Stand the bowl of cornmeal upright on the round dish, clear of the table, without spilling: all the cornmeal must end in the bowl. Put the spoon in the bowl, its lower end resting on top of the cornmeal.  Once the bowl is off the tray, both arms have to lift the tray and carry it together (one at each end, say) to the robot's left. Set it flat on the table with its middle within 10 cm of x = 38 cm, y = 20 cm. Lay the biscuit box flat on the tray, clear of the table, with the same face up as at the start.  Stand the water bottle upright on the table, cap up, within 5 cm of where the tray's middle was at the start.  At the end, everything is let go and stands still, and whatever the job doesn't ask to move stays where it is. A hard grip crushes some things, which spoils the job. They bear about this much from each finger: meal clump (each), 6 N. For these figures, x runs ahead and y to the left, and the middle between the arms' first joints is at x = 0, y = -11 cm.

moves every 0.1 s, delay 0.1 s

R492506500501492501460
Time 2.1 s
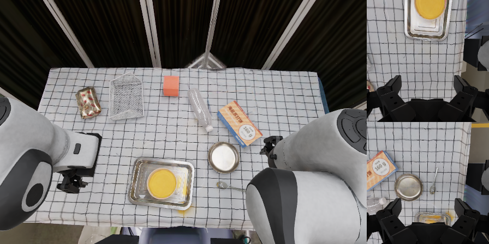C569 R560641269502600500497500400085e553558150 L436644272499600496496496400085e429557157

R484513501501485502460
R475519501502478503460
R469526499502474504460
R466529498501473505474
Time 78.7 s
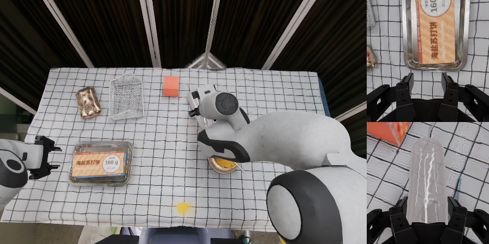C569 R522707345486593535594501534060e561576246 L390680286511598517499517402046e433549196

R487436481488511507490
R487441480486512508490
R486452478484513509490
R484461477483513510490
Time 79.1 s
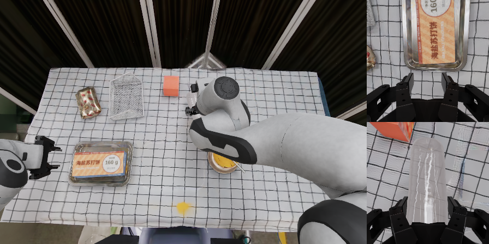C569 R519694337485597520597510521060e565568238 L390680286511598517499517402046e433549196

R482467477483513511490
R480469477483514511490
R478469479483514511490
R476467480483516511490
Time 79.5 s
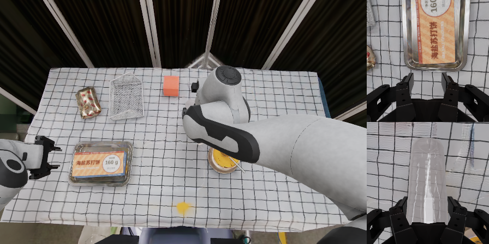C569 R515688324480598501598520504060e565564232 L390680286511598517499518402046e433549195

R474466481483517512490
R473465482482517512490
R473466482482517512490
R473468483482517512490
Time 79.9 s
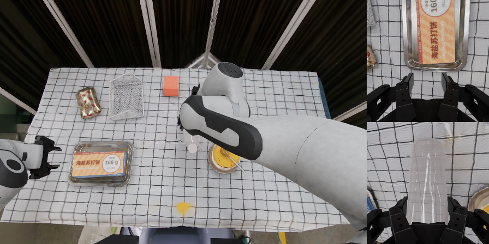C569 R510684312473595483596525485060e564562230 L390680286511598517499518402046e433549195

R472470483482518512490
R471471482482518512490
R470472480482518512490
R469474478482518513490
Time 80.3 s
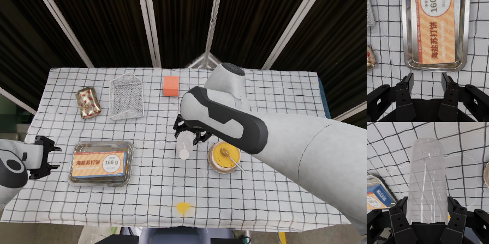C569 R504681302462587467590525464060e565561228 L390680286511598517499518402046e433549195

R469477475481518512490
R470480473481518512490
R470482473481519511490
R470483473481519512490
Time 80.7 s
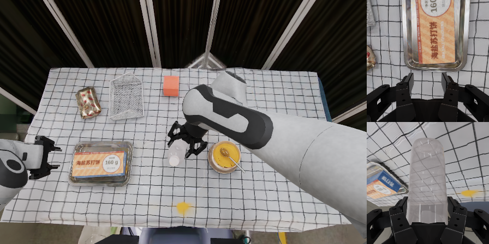C569 R497679290450574456581522445060e565561228 L390680286511598517499518402046e433549195

R470484473481519511490
R471485473481519511490
R471486473481519511490
R470486474481519511490
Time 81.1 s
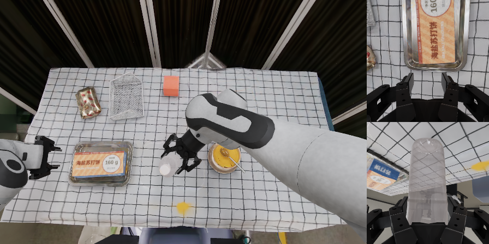C569 R490679277437559450569513429060e566561228 L390680286511598517499518402046e433549195

R471487476481519511490
R472488479482519511490
R477487491487515509490
R482491501492511508490
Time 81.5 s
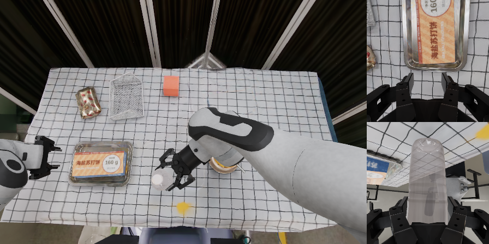C569 R484680264427545449557500418060e567561227 L390680286511598517499518402046e433549195

R484495511497509507490
R485498518499508507490
R485503521500507507490
R485501523501507507490
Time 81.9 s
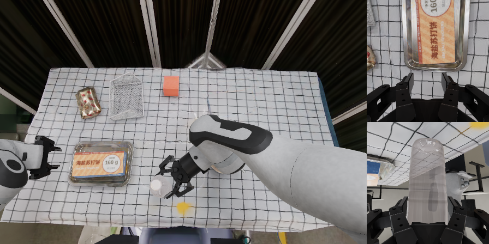C569 R483681259425542449555496416060e567561227 L390680286511598517499518402046e433549195

R484503523501506507490
R484504523501506507490
R484505522502505507490
R484502522502505507490
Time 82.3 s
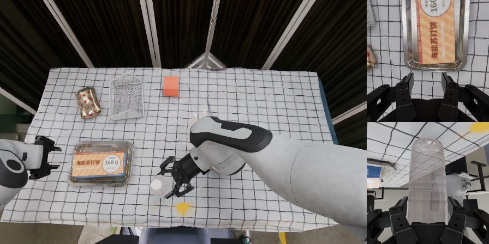C569 R483684260424541450553495415060e568562229 L390680286511598517499518402046e433549195

R485502522502504508490
R485503522502504508490
R486504523503504508490
R486504523503503508490
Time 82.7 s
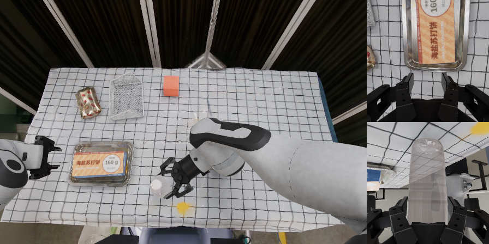C569 R483686259423541450552494415060e569564231 L390680286511598517499518402046e433549195

R486502523504503508490
R486499523504503507490
R486497524504503507490
R486496524504502507490
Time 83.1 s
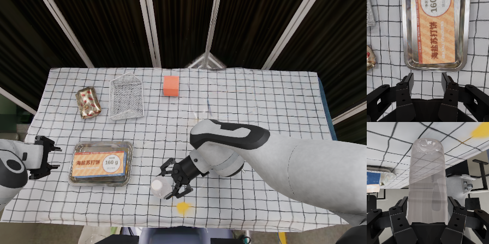C569 R483688259423540451551494414060e570565233 L390680286511598517499518402046e433549195

R486496524504502507490
R486496524504502507490
R487496522503503507490
R490497517502503506490
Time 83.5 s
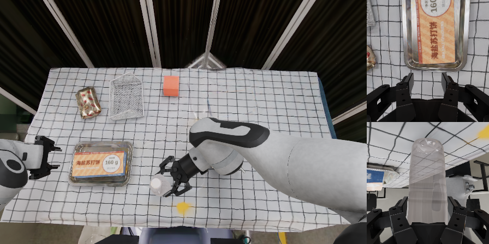C569 R481688262422540452552497414060e571566234 L390680286511598517499518402046e433549195

R493498510500502504490
R496499504
R498499500
R499498498
